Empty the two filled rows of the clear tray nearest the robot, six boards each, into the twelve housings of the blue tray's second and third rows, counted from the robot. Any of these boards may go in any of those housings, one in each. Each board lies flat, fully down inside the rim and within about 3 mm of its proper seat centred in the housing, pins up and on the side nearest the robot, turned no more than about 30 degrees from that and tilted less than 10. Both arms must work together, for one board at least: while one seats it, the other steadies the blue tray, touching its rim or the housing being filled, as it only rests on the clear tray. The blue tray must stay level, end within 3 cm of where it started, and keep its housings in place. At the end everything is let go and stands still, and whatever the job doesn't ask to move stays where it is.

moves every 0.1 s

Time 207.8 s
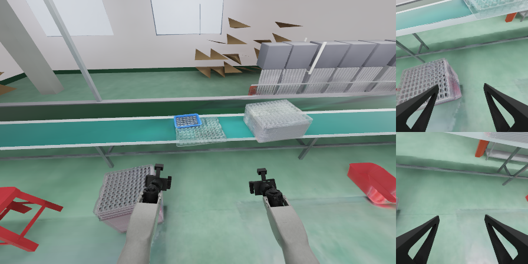C540 R585686360510564576599485500089e575650211 L441678366494561579599514497089e446650213 E500540

R500493500e500493500 L500493500e500493500 B500500502
R499484501e500486501 L498483503e500486502
R499478502e499480501 L498476503e500480502
R500476501e500477501 L499475502e500477501
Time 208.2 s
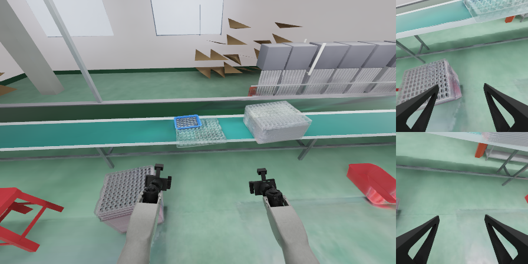C541 R583695355511564576599485498089e570660205 L439687363496561579599514495089e441660210 E500540

R500476501e500477501 L499475502e499477501
R500476501e500477501 L499475502e499477501
R500476501e499477501 L498474502e500477501
R499476501e499477501 L499474502e500477501
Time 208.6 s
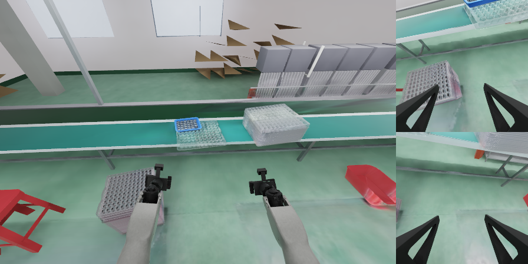C540 R584691357509564576599485502089e576655207 L440683361493561579599514498089e448655209 E500540

R499475501e500477501 L499475502e500477501
R500475501e500477501 L499475502e500477501
R500476501e500477501 L499475501e500477501
R499476501e500477501 L499475502e500476501
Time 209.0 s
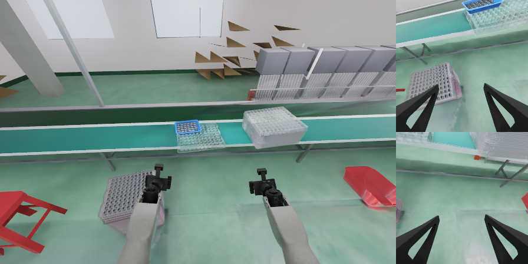C541 R587690360509564576599485501089e579654210 L443682364493561579599514498089e450654212 E500540

R499476501e500476501 L498475502e500476501
R500475501e499477501 L498474502e500476501
R500475501e500477501 L499474502e499477501
R499476501e500477501 L499475502e499477501
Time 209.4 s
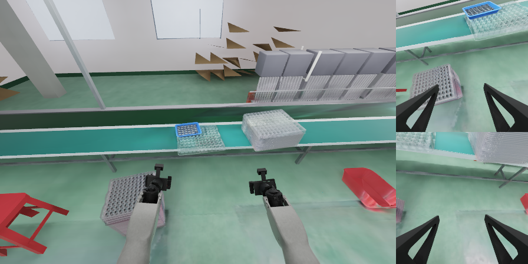C540 R587691360509564576599485501089e578656210 L443684364494561579599514497089e449656212 E500540

R500476501e500477501 L499475502e500477501
R500476501e499477501 L499475501e500477501
R499476501e499477501 L499474502e500477501
R499476501e500477501 L498475502e500477501
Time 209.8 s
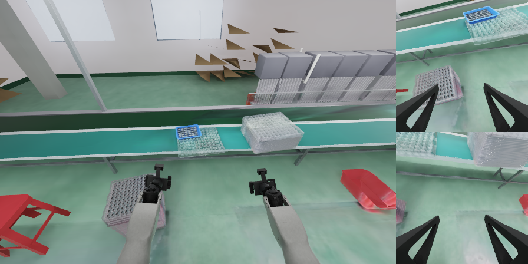C540 R588687354511564576599485499089e576651204 L444679361495561579599514495089e447651209 E500540

R500476501e500477501 L498475502e500477501
R500476501e500477501 L499475502e500477501
R499475501e500477501 L499475502e499476501
R499475501e500477501 L499474502e499476501
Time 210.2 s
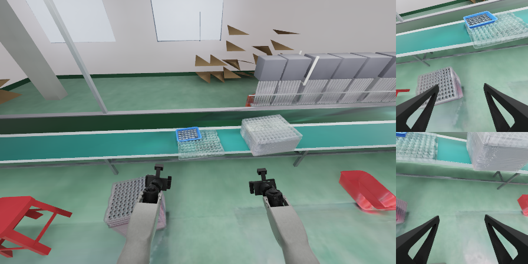C540 R586693362509564576599485501089e578658212 L443686366493561579599514498089e450658214 E500540

R500476501e499477501 L498474502e500477501
R500476501e499477501 L499475501e500477501
R499476501e500477501 L499475502e500477501
R500480501e500481501 L498479502e500481501
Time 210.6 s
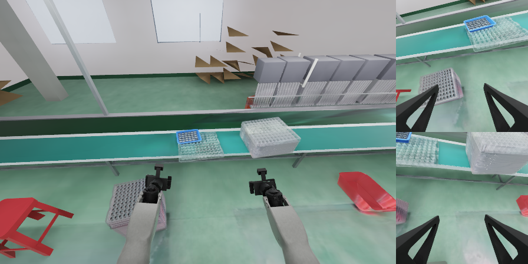C540 R589688364509564576599485501089e580653214 L445680369494561579599514497089e451653216 E500540

R500487501e500488501 L499486502e500488501
R500494501e500493501 L499493502e500493501
R499497500e499495501 L499496501e500495501
R499497500e499495501 L498496501e500495501
R499497501e499495501 L499496501e500495501
R500497501 L499496502
R500497500 L499496501
R500498500 L499497501
R500498500 L500498500
R500498500 L500498500
L500498500
R500498500 L500498500
R500498500
R500498500 L500498500
R500498500 L500498500
R500498500 L500498500
R500498501 L500498500
R500498500 L500498500
R500498500 L500498500 B504497504
L500498501 B508495507
R500498500 L500498501 B512492510
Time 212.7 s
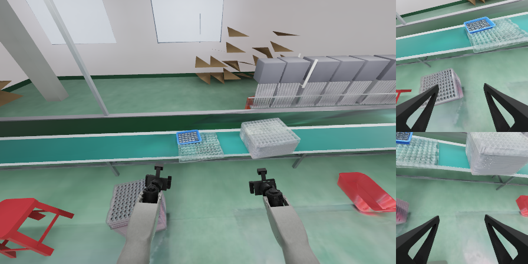C540 R587692359509565576599485500089e578656209 L444683364494560579599514497089e449656212 E500540

R500498500 L500498500 B515490510
B517489511
R500498500 B517488512
R500498500 L500498500 B518488512
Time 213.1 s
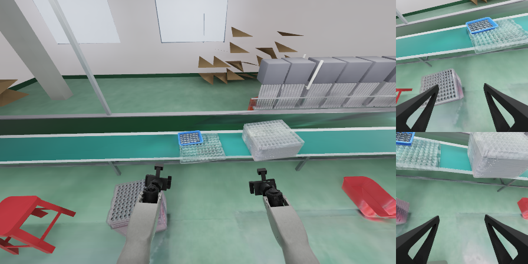C540 R588691362508565576599485502089e581656212 L445683364493560579599514498089e453656212 E500540

R500498500 B518488511
B518488511
L500498500 B517488511
R500498500 L500498500 B517489511
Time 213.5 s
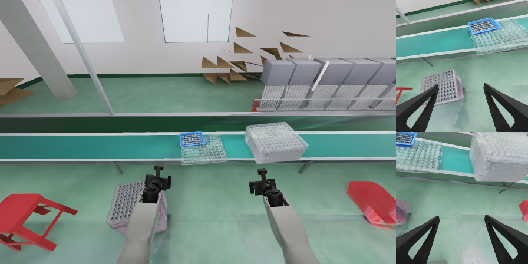C540 R587694361509565576599485502089e579659211 L443686365493560579599514498089e451659213 E500540

B517489511
R500498500 L500498500 B517489512
R500498500 L500498500 B518488512
R500498500 B518488511
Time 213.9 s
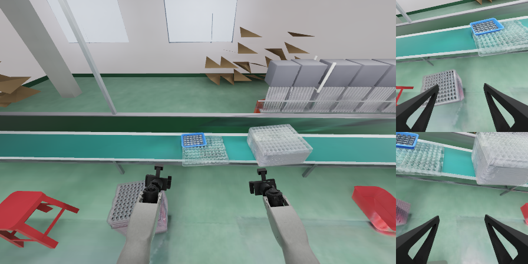C540 R589693362508565576599485502089e581658212 L445685365493560579599514498089e453658213 E500540

R500498500 B518488511
R500498500 L500498500 B517488511
L500498500 B517488511
R500498500 L500498500 B517488512
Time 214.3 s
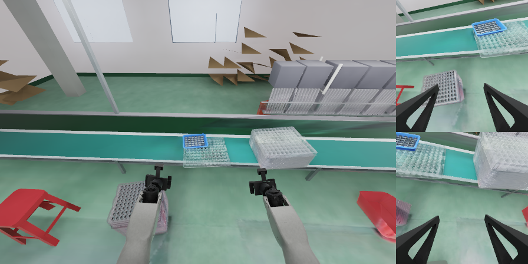C540 R585689361508565576599485502089e578653211 L441681364493560579599514499089e449653212 E500540

B517489512
R500498500 L500498500 B517489512
R500498500 L500498500 B517489512
R500498500 L500498500 B517488511
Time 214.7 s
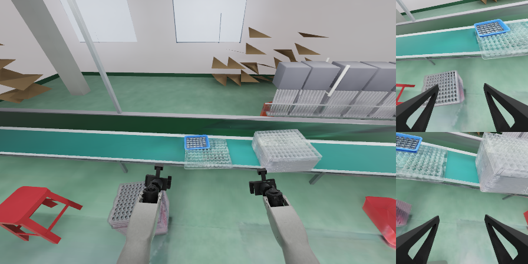C541 R589692359509565576599485502089e581656209 L445684363493560579599514498089e452656211 E500540

R500498500 L500498500 B517488511
L500498500 B517488511
R500498500 L500498500 B518488511
R500498500 B518488511
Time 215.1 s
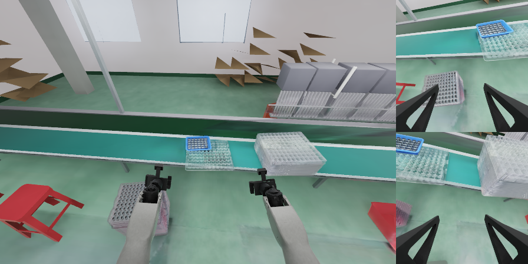C541 R590690357510565576599485500089e580655207 L447682363494560579599514496089e451655211 E500540

R500498500 L500498500 B518488511
R500498500 B517488512
R500498500 L500498500 B517488512
R500498500 L500498500 B517488512
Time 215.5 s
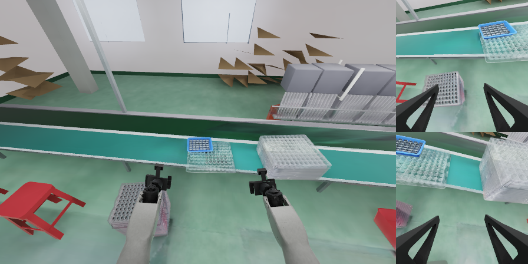C541 R587693360510565576599485500089e577658210 L443685365494560579599514497089e448657213 E500540

R500498500 L500498500 B517488511
R500498500 L500498500 B517488511
R500498500 L500498501 B517488511
R500498500 L500498500 B517488511
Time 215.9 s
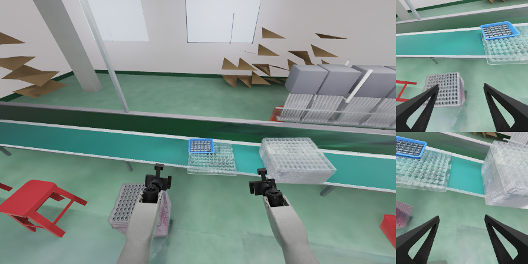C540 R587692361509565576599485501089e579657211 L444684365493560579599514498089e450656213 E500540

R500498500 L500498500 B517488511
R500498500 B517488512
R500498500 L500498500 B517488511
R500498501 L500498500 B517488512
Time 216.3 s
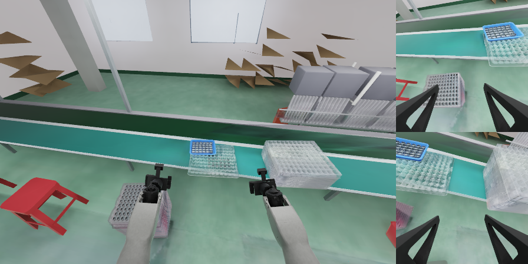C540 R588691362509565576599485501089e579656212 L444683366494560579599514497089e450655214 E500540

R500498500 L500498500 B517488512
B517488512
B518488511
R500498500 B518488511
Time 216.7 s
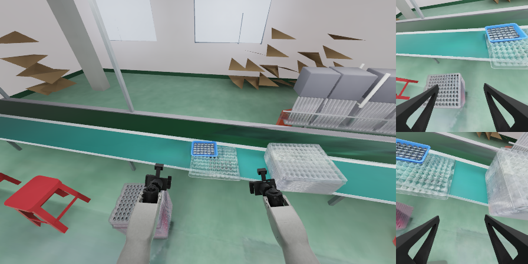C540 R585690367508565576599485503089e579654217 L441681369492560579599514499089e450654217 E500540

R500498501 L500498500 B518488511
R500498500 L500498500 B517488511
R500498500 L500498500 B517488511
B517488511
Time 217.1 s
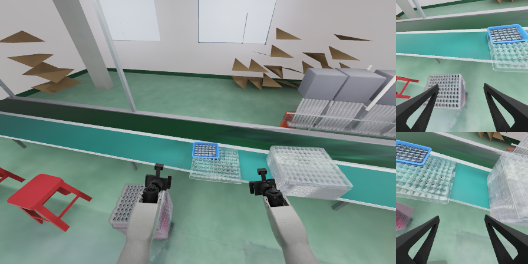C540 R587689364509565576599485502089e579654214 L444681367493560579599514498089e451654215 E500540

L500498500 B517488512
L500498500 B517488512
R500498500 L500498500 B517488512
B517488511
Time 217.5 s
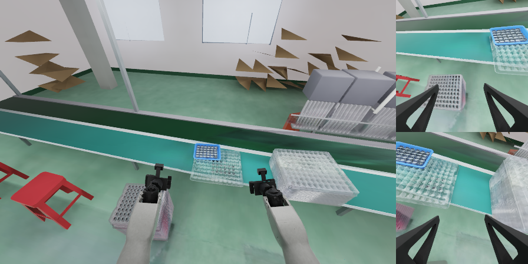C541 R593689362508565576599485502089e585654213 L449681365493560579599514498089e457654213 E500540

L500498500 B517488511
L500498500 B517488511
L500498500 B517488511
R500498500 L500498500 B517488512
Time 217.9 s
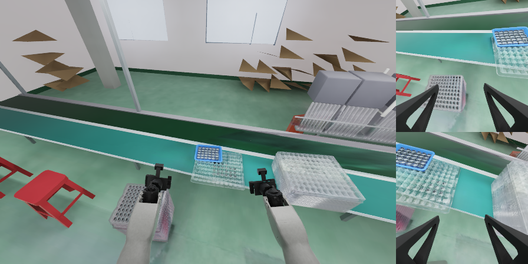C540 R586693361508565576599485502089e579658212 L442685364493560579599514499089e450658212 E500540

R500498500 L500498500 B517488512
B517488511
R500498500 L500498500 B517488511
L499498500 B517488511
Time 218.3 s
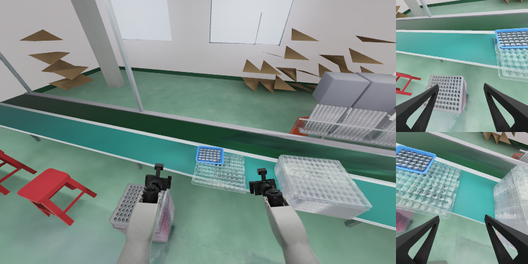C540 R586691362509565576599485501089e578656212 L443683365493560579599514498089e450656213 E500540

R500498500 B517488511
R500498500 L500498500 B517488512
R500498500 L500498500 B517488512
B517488512
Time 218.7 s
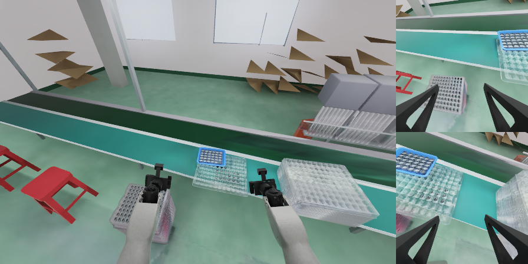C540 R590690361509565576599485501089e582655211 L447682366494560579599514497089e453654214 E500540

R500498500 L500498500 B517488511
R500498500 B517488511
R500498500 L500498500 B517488511
L500498500 B516488511
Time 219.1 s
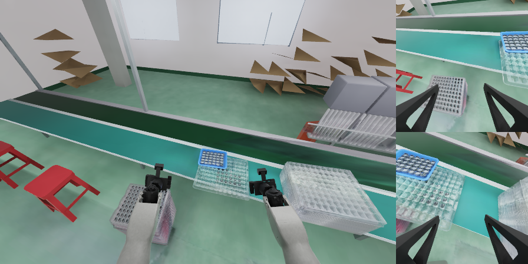C540 R589690362508565576599485503089e583654212 L446682364492560579599514499089e454654212 E500540

R500498500 L500498500 B516488511
R500498500 L500498500 B516488512
R500498500 L500498500 B517488512
R500498500 L500498500 B517488512
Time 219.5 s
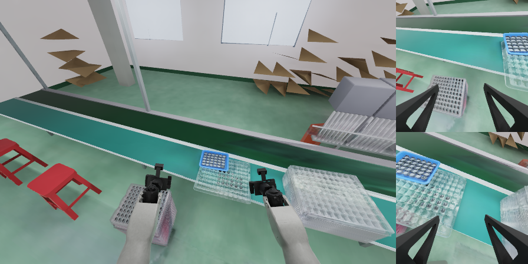C540 R587690364508565576599485503089e581654214 L444682366492560579599514499089e452654214 E500540

R500498500 L500498500 B517488511
R500498500 L500498500 B517487511
R500498500 L500498500 B517487511
R500498500 B517487511
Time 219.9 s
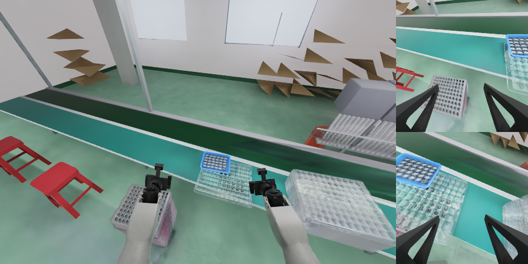C540 R585692364510565576599485500089e574656214 L442683370495560579599514496089e446656218 E500540

R500498500 B517488512
R500498500 L500498500 B517488512
R500498500 L500498500 B516488512
R500498500 L500498500 B516488511
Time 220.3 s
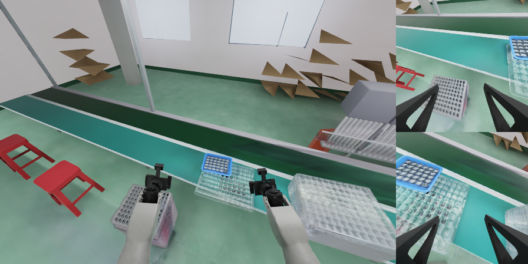C540 R588691360509565576599485502089e580656210 L444683363493560579599514498089e451656211 E500540

R500498500 L500498500 B516488511
R500498500 L500498500 B517488511
R500498500 L500498500 B517488511
R500498500 L500498500 B517487511
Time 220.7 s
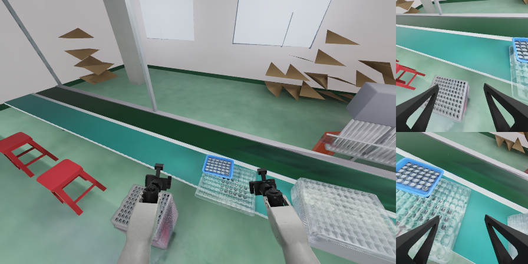C540 R586691362508565576599485502089e579655212 L443683365493560579599514498089e450655213 E500540

R500498500 L500498500 B517487512
R500498500 L500498500 B517487512
R500498500 L500498500 B517488512
R500498500 L501498500 B517488512
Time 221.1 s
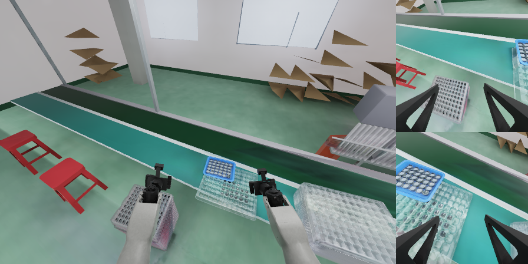C540 R592688363509565576599485502089e584653213 L448680366493560579599514498089e455653214 E500540

R500498500 L500498500 B516488511
R500498500 L500498500 B516488511
R500498500 L500498500 B516488511
R500498500 L500498500 B516488511
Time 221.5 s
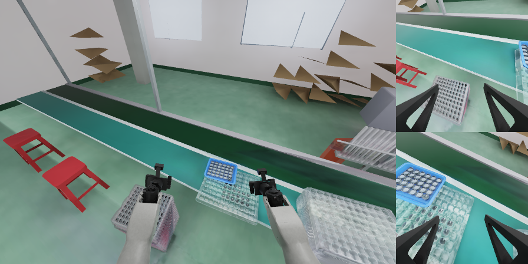C540 R588689362509565576599485501089e580654212 L445681366493560579599514498089e452654214 E500540

R500498500 L500498500 B517487511
R500498500 L500498500 B517487511
R500498500 L500498500 B517487511
R500498500 L500498500 B517487512
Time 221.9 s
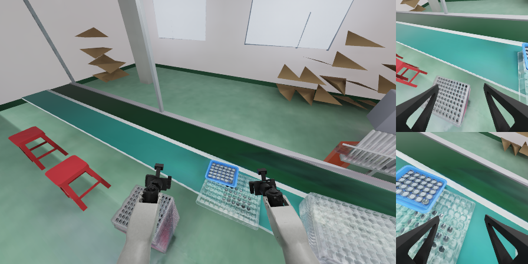C540 R590689362509565576599485501089e581654212 L446681366494560579599514497089e453654214 E500540

R500498500 L500498500 B516488512
R500498500 L500498501 B516488512
L500498500 B516488511
R500498500 B516488511
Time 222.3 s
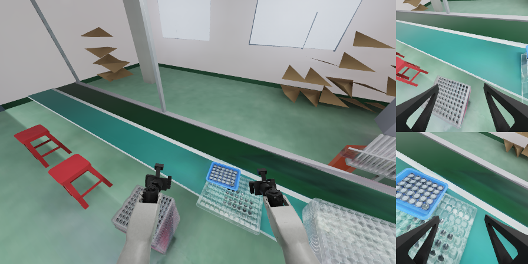C540 R586691360510565576599485500089e576656210 L443683365494560579599514496089e448656213 E500540

R500498500 B516487511
R500498500 L500498500 B517487511
R500498500 L500498500 B517487511
R500498500 L500498500 B517488512
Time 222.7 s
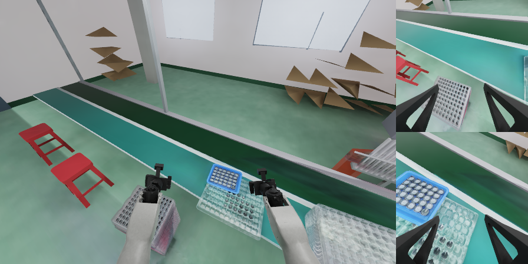C541 R587693362508565576599485502089e580657212 L444685365493560579599514498089e451657213 E500540

R500498500 L500498500 B517488512
R500498500 L500498500 B516488512
R500498500 L500498500 B516488511
R500498500 L500498500 B517488511
